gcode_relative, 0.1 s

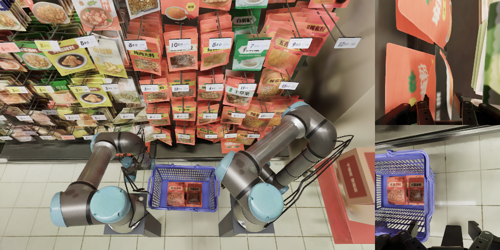R 216 -263 405, 1 21 -98, -5 -98 -21, 87. L 593 412 248, 95 1 -31, 31 0 95, 45. Camera -143 -10 1857, 50 1 -87, -1 -100 -2

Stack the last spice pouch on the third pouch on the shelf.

T1 G91 G1 X0.0 Y0.0 Z0.0 A0.0 B0.0 C0.0 S87.3
T2 G91 G1 X-1.3 Y0.0 Z0.3 A0.0 B0.0 C0.0 S44.9
